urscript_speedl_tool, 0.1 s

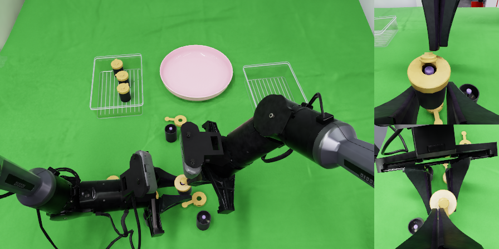R 10 545 257, -56 83 -3, -13 -5 99, 0. L -6 598 265, 91 35 25, 23 9 -97, 27. Camera 688, 0 82 57, 100 0 0

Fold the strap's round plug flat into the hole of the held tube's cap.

speedl(in_tool([-0.002, -0.011, 0.049, 0.02, -0.02, 0.01]), a=5) # right
rq_move(255) # right
speedl(in_tool([0.000, 0.000, 0.000, 0.00, 0.00, 0.00]), a=5) # left
rq_move(222) # left
